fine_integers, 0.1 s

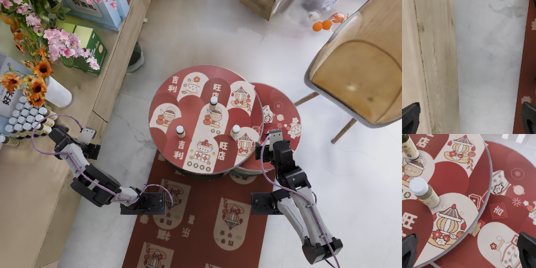R 241 -247 202, 70 12 -71, 17 -99 1, 88. L 238 564 89, 20 10 -97, -26 -96 -15, 89. Camera 6 31 1262, 25 0 -97, 0 -100 0
24124,-24682,20181,-28360,-2475,-11772,8830,23812,56420,8908,-29736,4102,-2875,8855

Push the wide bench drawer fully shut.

done
